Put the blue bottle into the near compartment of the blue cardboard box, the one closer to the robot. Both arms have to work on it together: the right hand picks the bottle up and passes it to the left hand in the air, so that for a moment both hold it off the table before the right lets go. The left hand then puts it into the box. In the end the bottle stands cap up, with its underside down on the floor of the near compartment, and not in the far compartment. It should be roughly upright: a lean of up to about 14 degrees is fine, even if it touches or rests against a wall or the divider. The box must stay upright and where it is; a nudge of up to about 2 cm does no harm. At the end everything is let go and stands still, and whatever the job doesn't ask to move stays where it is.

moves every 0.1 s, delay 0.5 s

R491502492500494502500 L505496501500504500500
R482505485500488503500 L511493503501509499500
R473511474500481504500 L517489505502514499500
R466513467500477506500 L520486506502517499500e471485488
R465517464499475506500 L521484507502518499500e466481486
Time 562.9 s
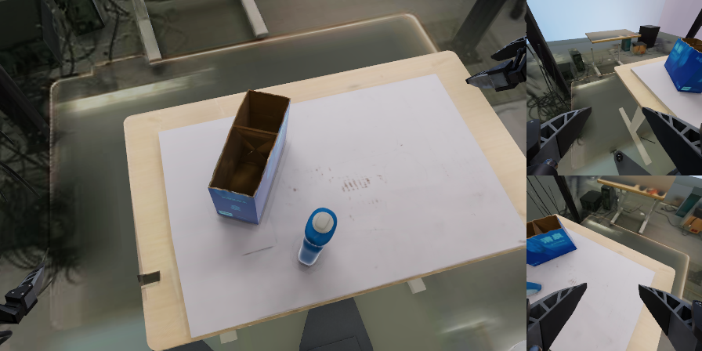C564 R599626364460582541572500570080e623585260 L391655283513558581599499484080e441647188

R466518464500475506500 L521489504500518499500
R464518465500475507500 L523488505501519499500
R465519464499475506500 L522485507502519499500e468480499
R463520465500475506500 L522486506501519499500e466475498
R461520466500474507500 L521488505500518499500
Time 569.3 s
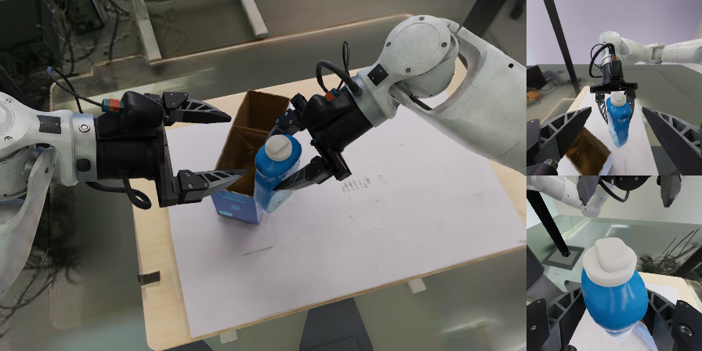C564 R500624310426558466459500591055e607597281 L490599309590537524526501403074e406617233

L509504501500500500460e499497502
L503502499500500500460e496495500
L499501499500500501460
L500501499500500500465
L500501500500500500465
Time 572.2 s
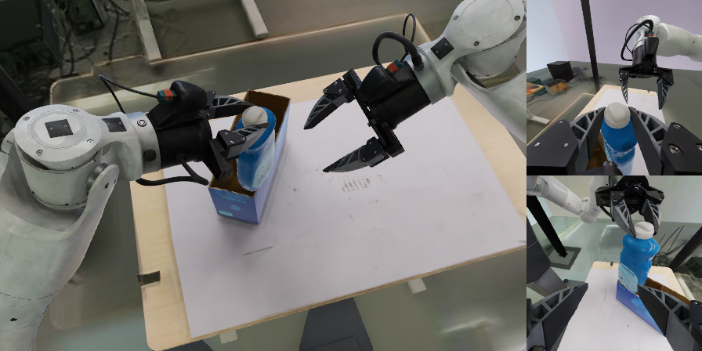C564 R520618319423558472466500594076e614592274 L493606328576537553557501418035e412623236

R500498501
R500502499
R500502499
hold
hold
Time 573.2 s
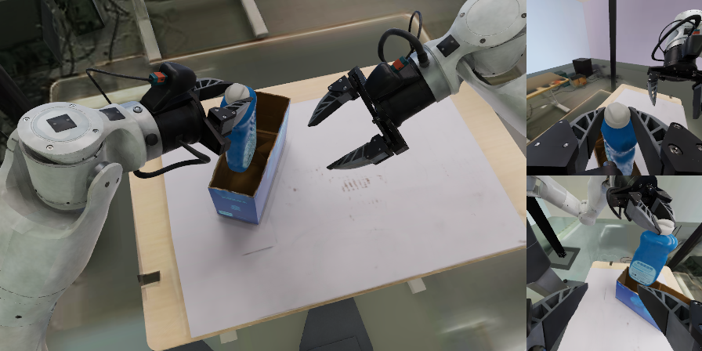C564 R520618319423557472466500594076e615590274 L489606335568537563568500426035e413625237

L501563499e495508476
L500569498e497509476
L499569498
L500559497
L500550497
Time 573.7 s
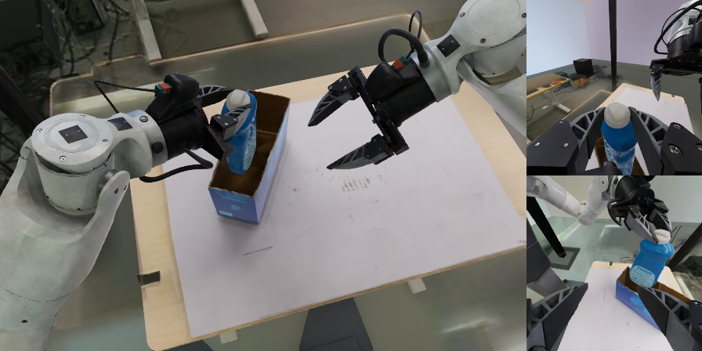C564 R520618319423557472466500594076e615590274 L490615336568536564568502427035e413626233

L500535499
L501527499
L503515499e507508497
L502510498e506507497
L501504499
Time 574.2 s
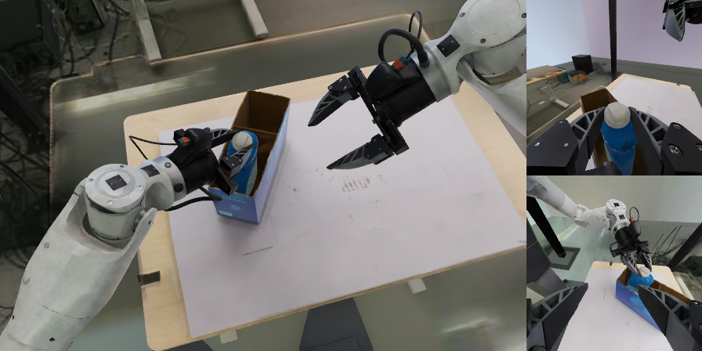C564 R520618319423557472466500594076e615590274 L489644336568537564568501427035e413631224

hold
hold
hold
hold
hold
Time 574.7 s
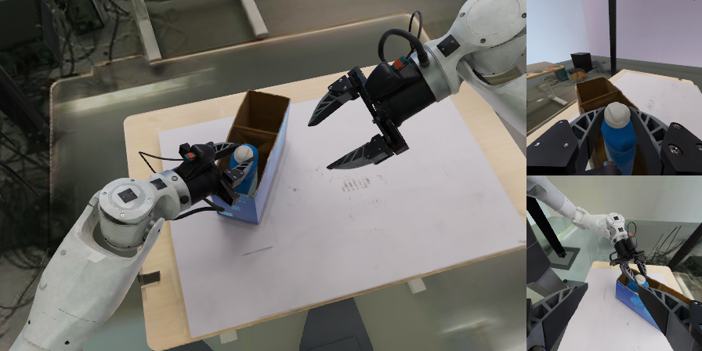C564 R520618319423557472466500594076e615590274 L489652335568538563568501427035e415633222

hold
L501501499499500500523
L501501499499500500523
L500501500499500500520
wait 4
L499491499500500500522
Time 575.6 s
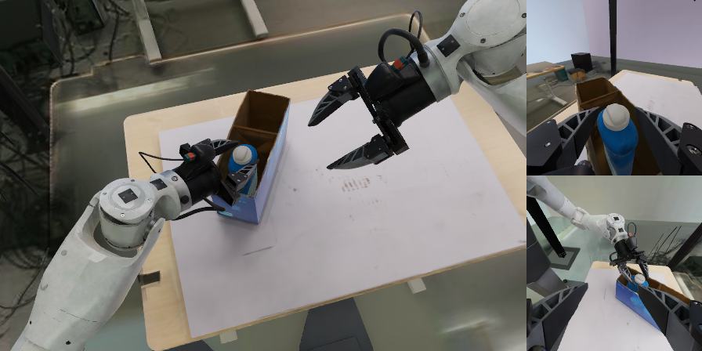C564 R520618319423557472466500594076e615590274 L490652335568537563568500427055e415633222

L498481498500500500522
L491468493501500500513
L484463487
L483470486
L486481487
L493493492
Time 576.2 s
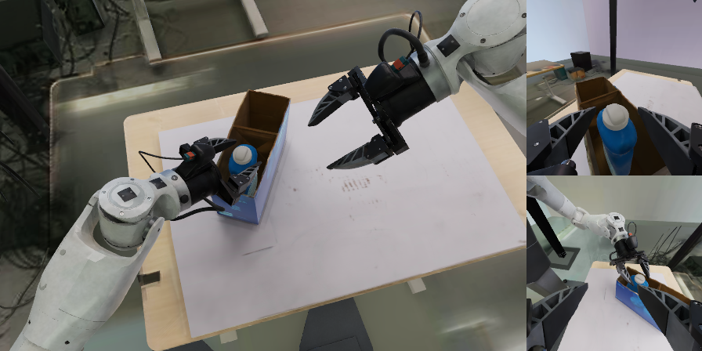C564 R520618319423557472466500594076e615590274 L489649335568538562568499427077e414632222

L497498497
hold
hold
hold
hold
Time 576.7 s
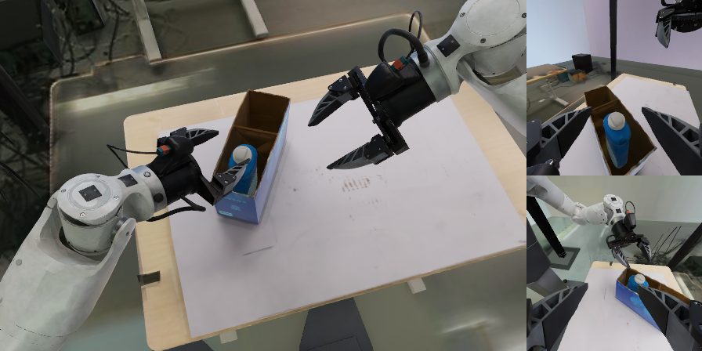C564 R520618319423557472466500594076e615590274 L483637330568537563568500427079e409629218

hold
hold
hold
hold
hold
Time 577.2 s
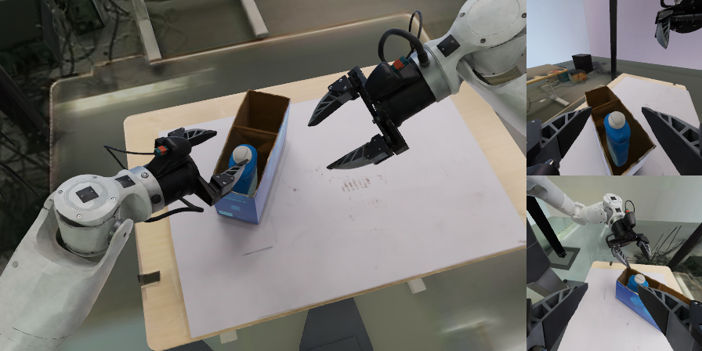C564 R520618319423557472466500594076e615590274 L483637329568538563568500427079e409628218

hold
hold
hold
hold
hold
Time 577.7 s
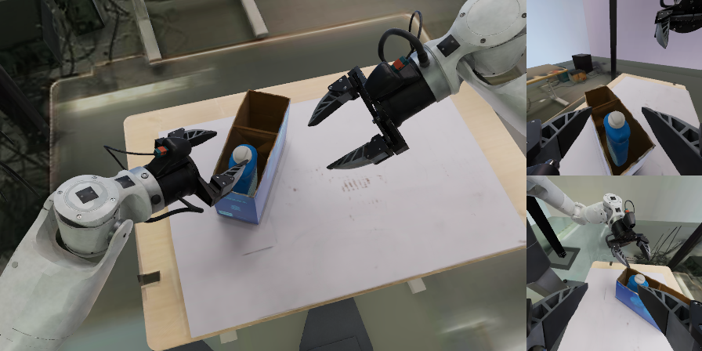C564 R520618319423557472466500594076e615590274 L483637329568538563568500427079e409628218

done
